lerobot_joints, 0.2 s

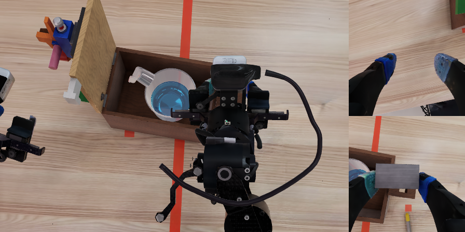R joints 4 0 -26 105 -15 -23 -62, 344 -74 184, 76 -8 -64, 0 -99 12, 46. L joints 12 -51 -8 112 -50 -4 67, 270 260 181, 48 -10 -87, -27 -96 -3, 48. Camera 128 1 819, 24 1 -97, 6 -100 0
{"right_j1.pos": 3.8, "right_j2.pos": 0.2, "right_j3.pos": -26.1, "right_j4.pos": 104.5, "right_j5.pos": -14.9, "right_j6.pos": -23.1, "right_j7.pos": -61.8, "right_grip.pos": 48, "left_j1.pos": 11.5, "left_j2.pos": -50.5, "left_j3.pos": -7.7, "left_j4.pos": 111.6, "left_j5.pos": -50.1, "left_j6.pos": -4.1, "left_j7.pos": 66.6, "left_grip.pos": 51}

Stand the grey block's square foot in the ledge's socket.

{"right_j1.pos": 7.5, "right_j2.pos": -0.5, "right_j3.pos": -23.2, "right_j4.pos": 106.8, "right_j5.pos": -13.7, "right_j6.pos": -23.8, "right_j7.pos": -71.7, "right_grip.pos": 1, "left_j1.pos": 11.4, "left_j2.pos": -50.5, "left_j3.pos": -7.6, "left_j4.pos": 111.6, "left_j5.pos": -50.1, "left_j6.pos": -4.1, "left_j7.pos": 66.6, "left_grip.pos": 52}
